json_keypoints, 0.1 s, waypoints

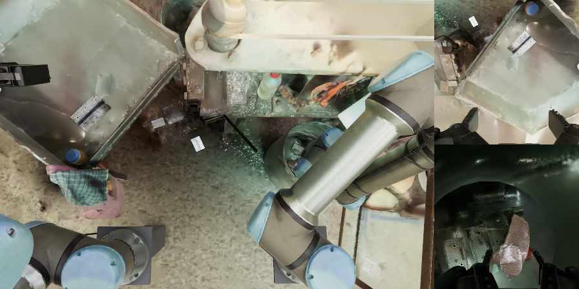R 304 -370 179, -15 6 -99, -76 63 15, 51. L 370 327 905, 49 1 -87, -1 100 0, 88. Camera 158 4 1351, 19 -2 -98, 0 -100 2
{"right": {"points": [321.6, -377.8, 297.2, 330.8, -392.4, 173.3, 276.8, -347.8, 184.3]}, "left": {"points": [312.0, 325.9, 1009.7, 369.6, 380.9, 905.1, 370.9, 273.3, 904.5]}}

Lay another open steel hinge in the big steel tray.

{"right": {"points": [322.1, -378.2, 299.0, 331.0, -392.4, 175.1, 277.4, -348.0, 186.1]}}
